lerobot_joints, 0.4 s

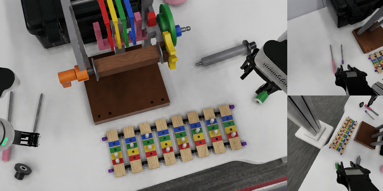R joints 29 96 -107 -72 57 80 261, 330 -224 100, 2 20 -98, 87 48 12, 37. L joints -36 -86 136 74 124 56 163, 348 251 59, 17 -7 -98, -36 -93 0, 28. Camera 110 69 822, 32 -9 -94, -27 -96 0
{"right_j1.pos": 28.9, "right_j2.pos": 96.1, "right_j3.pos": -107.4, "right_j4.pos": -71.5, "right_j5.pos": 56.5, "right_j6.pos": 79.8, "right_j7.pos": 261.2, "right_grip.pos": 60, "left_j1.pos": -36.0, "left_j2.pos": -86.3, "left_j3.pos": 136.4, "left_j4.pos": 73.9, "left_j5.pos": 123.7, "left_j6.pos": 56.5, "left_j7.pos": 162.8, "left_grip.pos": 46}

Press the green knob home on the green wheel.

{"right_j1.pos": 29.4, "right_j2.pos": 96.9, "right_j3.pos": -110.7, "right_j4.pos": -70.9, "right_j5.pos": 52.1, "right_j6.pos": 79.1, "right_j7.pos": 262.1, "right_grip.pos": 62, "left_j1.pos": -36.0, "left_j2.pos": -86.3, "left_j3.pos": 136.4, "left_j4.pos": 73.9, "left_j5.pos": 123.7, "left_j6.pos": 56.5, "left_j7.pos": 162.8, "left_grip.pos": 47}
